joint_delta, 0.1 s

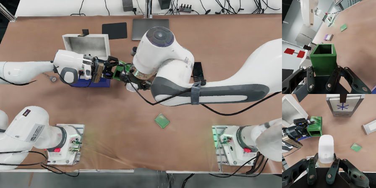R joints 28 8 41 -112 0 134 85, 229 88 309, -2 29 -96, -30 -92 -27, 56. L joints 67 78 -70 -148 69 169 92, 390 171 167, 3 -87 -49, -55 39 -73, 65. Camera -16 32 933, 31 2 -95, 0 -100 -2

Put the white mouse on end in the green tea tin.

R508615518597554496438459 L500500500500500500500461
